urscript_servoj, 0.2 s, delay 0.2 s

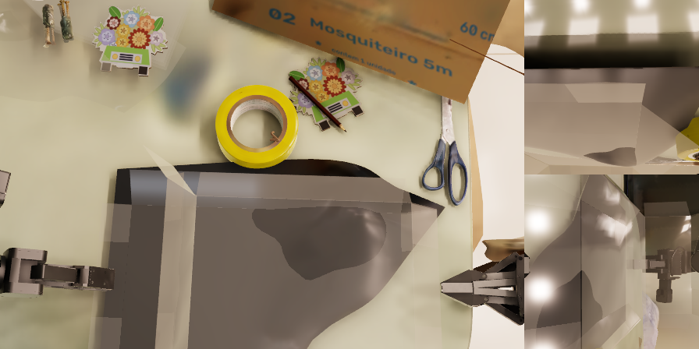R joints 8 -36 19 -56 -24 -47 81, 234 -232 71, 4 96 -26, 100 -5 0, 0. L joints 1 38 -13 -80 40 72 -60, 257 227 44, -4 -88 -47, -2 -47 88, 18. Camera 162 14 913, 26 0 -97, -2 -100 0
servoj([0.1363, -0.6231, 0.3317, -0.9692, -0.4217, -0.8135, 1.4100]) # right
rq_move(255) # right
servoj([0.0124, 0.6670, -0.2205, -1.4032, 0.7048, 1.2549, -1.0403]) # left
rq_move(211) # left

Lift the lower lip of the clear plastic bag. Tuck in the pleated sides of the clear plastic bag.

servoj([0.1625, -0.6414, 0.3313, -1.0322, -0.4048, -0.7804, 1.3624]) # right
servoj([0.0196, 0.6587, -0.2093, -1.4062, 0.7088, 1.2566, -1.0280]) # left
rq_move(255) # left
